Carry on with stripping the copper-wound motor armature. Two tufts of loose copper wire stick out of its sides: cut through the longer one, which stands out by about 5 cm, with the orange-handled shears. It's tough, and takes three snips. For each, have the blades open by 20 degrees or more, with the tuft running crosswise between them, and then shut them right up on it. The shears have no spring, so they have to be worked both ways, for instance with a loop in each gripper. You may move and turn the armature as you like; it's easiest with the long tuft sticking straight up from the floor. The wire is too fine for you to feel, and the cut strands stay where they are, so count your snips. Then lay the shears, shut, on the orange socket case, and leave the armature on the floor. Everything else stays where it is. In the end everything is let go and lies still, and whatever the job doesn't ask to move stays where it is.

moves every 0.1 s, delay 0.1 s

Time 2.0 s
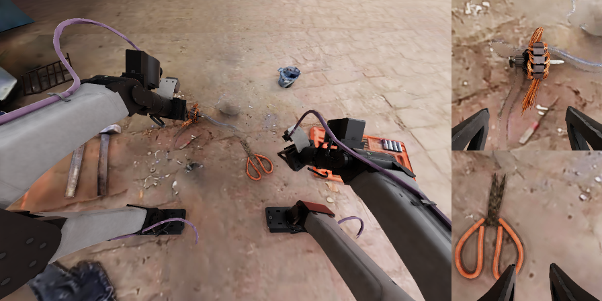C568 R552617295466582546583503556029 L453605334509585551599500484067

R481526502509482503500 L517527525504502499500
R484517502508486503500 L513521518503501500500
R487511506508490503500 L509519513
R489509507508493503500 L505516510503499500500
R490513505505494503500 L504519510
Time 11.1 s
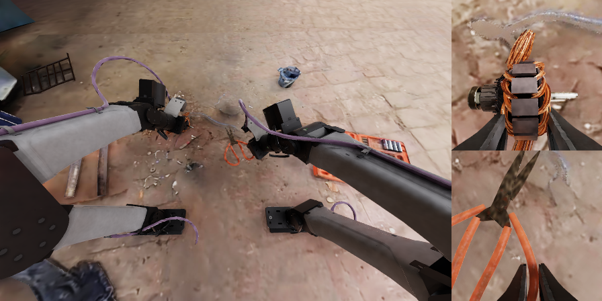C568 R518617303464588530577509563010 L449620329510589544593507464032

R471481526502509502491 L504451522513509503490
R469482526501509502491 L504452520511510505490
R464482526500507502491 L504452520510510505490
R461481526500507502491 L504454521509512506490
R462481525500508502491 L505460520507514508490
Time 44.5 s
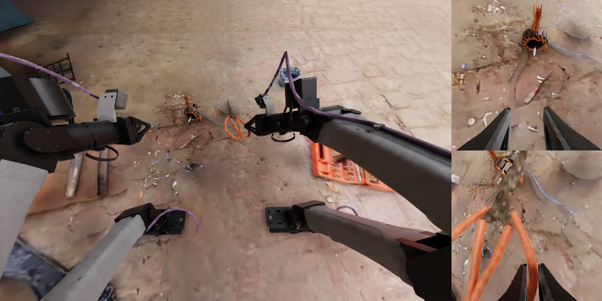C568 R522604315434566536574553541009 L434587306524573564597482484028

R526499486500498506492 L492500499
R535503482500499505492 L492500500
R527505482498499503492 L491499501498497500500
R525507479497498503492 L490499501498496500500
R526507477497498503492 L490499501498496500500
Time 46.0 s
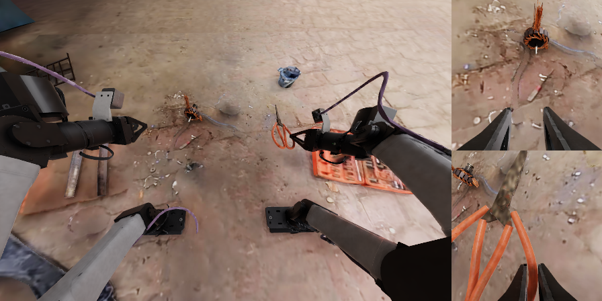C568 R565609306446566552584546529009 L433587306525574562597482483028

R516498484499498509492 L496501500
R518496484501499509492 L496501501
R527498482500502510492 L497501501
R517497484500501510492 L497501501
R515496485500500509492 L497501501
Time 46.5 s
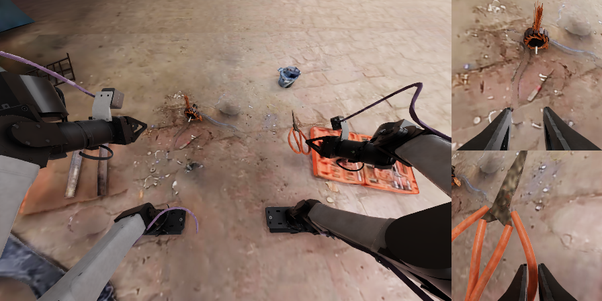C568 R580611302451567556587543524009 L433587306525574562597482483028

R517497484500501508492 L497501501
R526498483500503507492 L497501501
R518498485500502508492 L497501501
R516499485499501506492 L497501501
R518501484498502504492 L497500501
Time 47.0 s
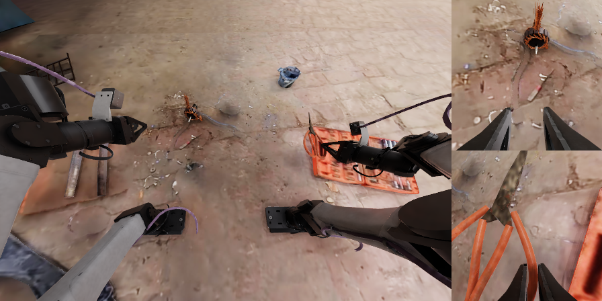C568 R593611300457567560590538523009 L433587306525574562597482483028

R526503482497504503492 L497500500
R518503483497503504492 L498499500
R518504484497503504492
R520504484497503503492
R529505483497505502492
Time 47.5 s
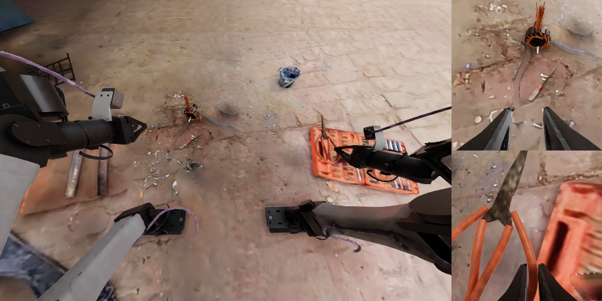C568 R605612296467571562594529517009 L432587306524575562597482484028

R521504485498504504492
R520506486498503503492
R521507486498503503492
R529507484498505501492
R521506486499504503492
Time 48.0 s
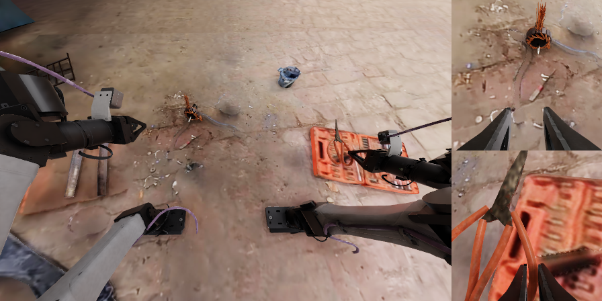C568 R620614292479575563598520510009 L432587306524575562597482484028

R521509486498502503492
R521513487498501503492
R528517485497501502492
R517514486498501504492
R512521488497500502492
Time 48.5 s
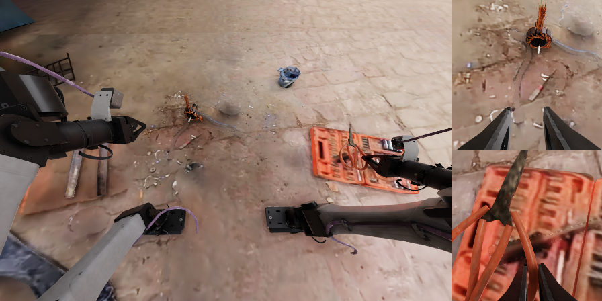C568 R635617289489578562599511505009 L432587306524575562597482484028

R507527490497499502492
R507531490497499502492
R501535490498499505492
R494533490499500507492
R487531491499500509492
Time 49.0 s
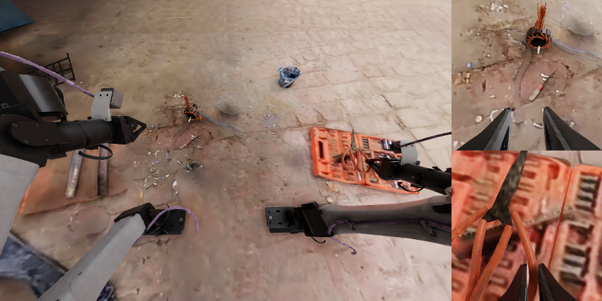C568 R641625288495580560600502505009 L432587306524575562597482484028

R484528492499500510492
R485523492500500511492
R484522493500500511492
R483522492500499512492
R481522492500499512492
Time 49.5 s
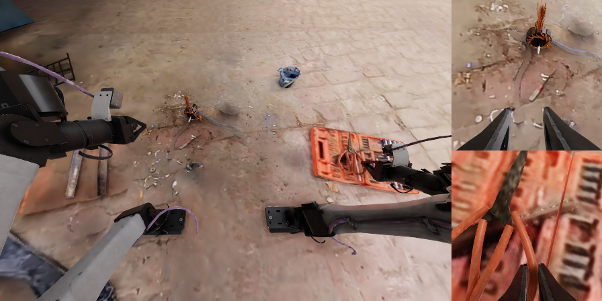C568 R642629288496580560600500505009 L432587306524575562597482484028

R481522492500500512492
R480520492500500512492
R481517492500500512492
R481517492499500512492
R481517492499500512492
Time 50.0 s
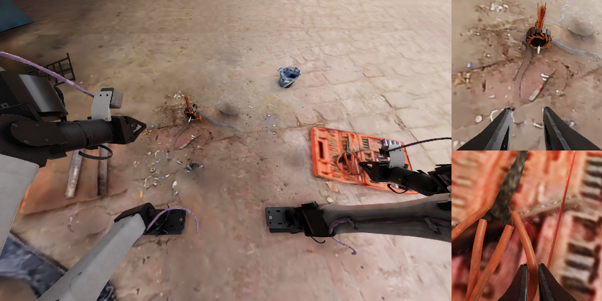C568 R642631288496580560600500506009 L432587306524575562597482484028

R481517492499500512492
R481517492499500512492
R481517492499500512492
R481516493499499512492
R482514494498499510492
R483511494497498508492
R483511494496499508492
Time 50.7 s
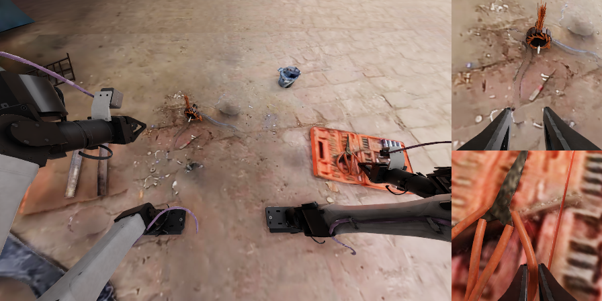C568 R642632287495578563600503504010 L432587306524575562597482484028

R483511494496498508492
R488509495496499508492
R493507496496499508492
R493507496496499508518
R493507496497499507518
R493506496497499505515
R498507496496499502500
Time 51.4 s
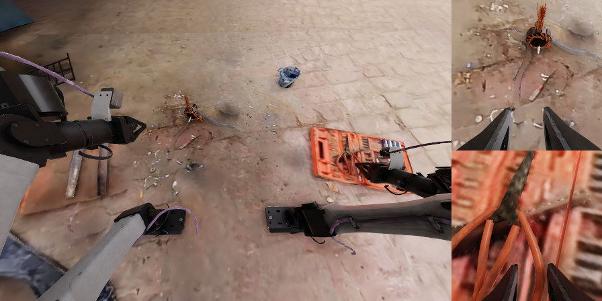C568 R641632287490577563600509505026 L432587306524575562597482484028

R498507496496499502500
R499507496496500502500
R499491495496500502500
R499475494496500502500
R501456486496500502500
R503439481
R503430474499499500517
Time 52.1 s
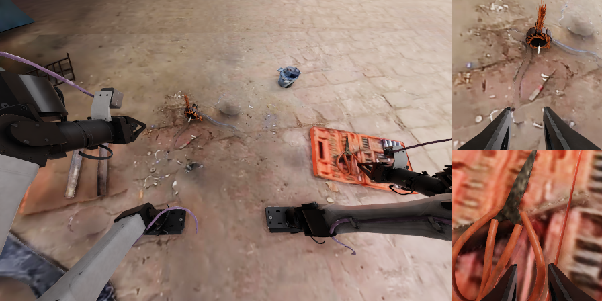C568 R642626286488579561599511505026 L432587306524575562597482484028

R500430469499499500517
R493440470499499502527
R488448473498498503518
R486463483499498503510
R486473490499498502500
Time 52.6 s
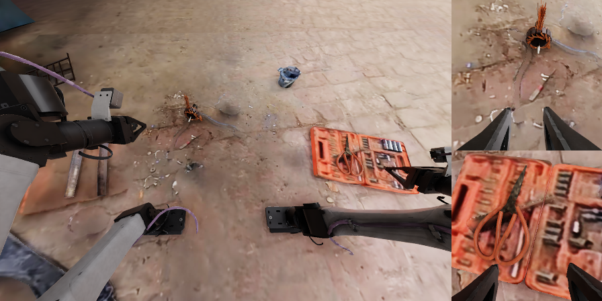C568 R646608276490579561600509504060 L432587306524575562597482484028

R487482495499498502500
R490483497
R493483497
R495483497
R496484497
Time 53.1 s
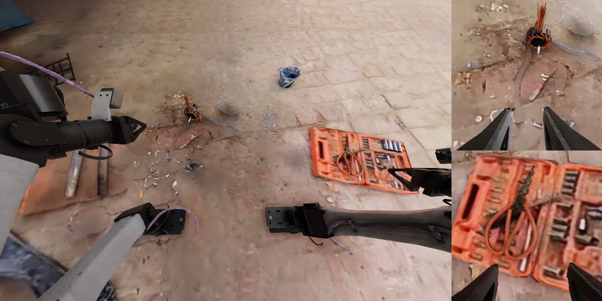C568 R644607275487579561599512505060 L432587306524575562597482484028

R497484498
R497485498
R497487498
R497488498
R498488498
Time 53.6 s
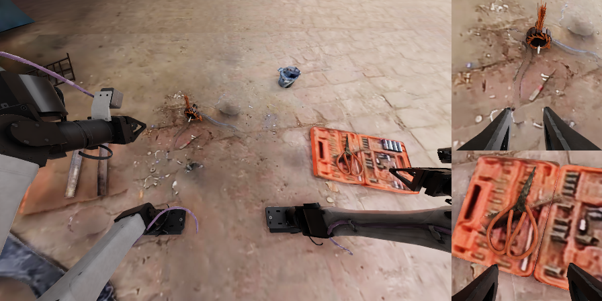C568 R643606275487579561599512506060 L432587306524575562597482484028

R498488498
R498488498
R498488498
R498488498
R498489498
R498493498
R498498498
R499501499
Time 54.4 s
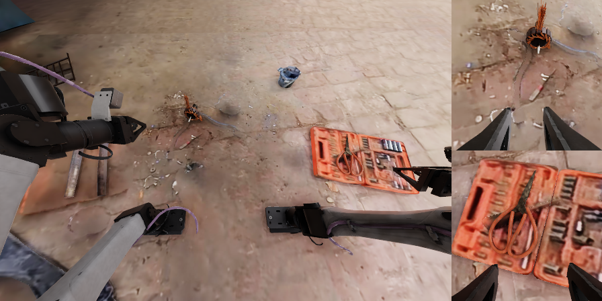C568 R643603275488579560599510506060 L432587306524575562597482484028

R500502499
hold
hold
hold
hold
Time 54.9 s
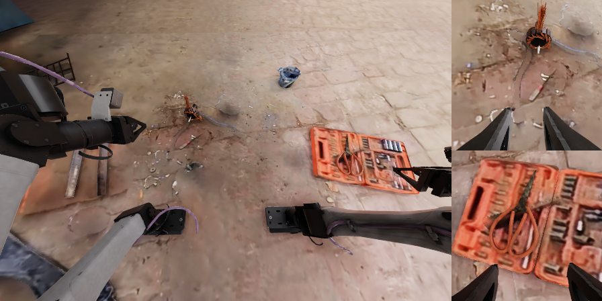C568 R643603275488579560599510506060 L432587306524575562597482484028

hold
hold
hold
hold
hold
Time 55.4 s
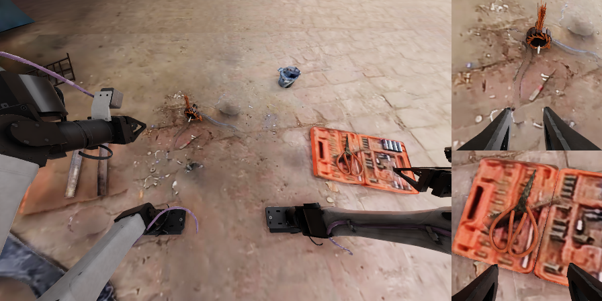C568 R643603274488579560599510506060 L432587306524575562597482484028

hold
hold
hold
hold
hold
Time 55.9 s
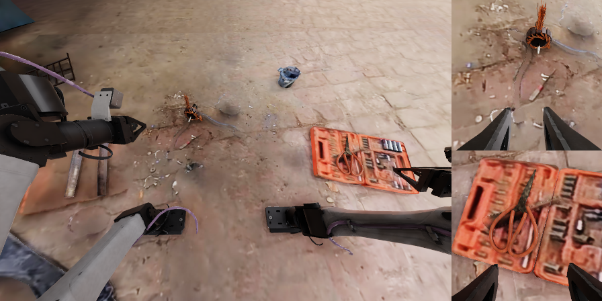C568 R643603274488579560599510506060 L432587306524575562597482484028

done
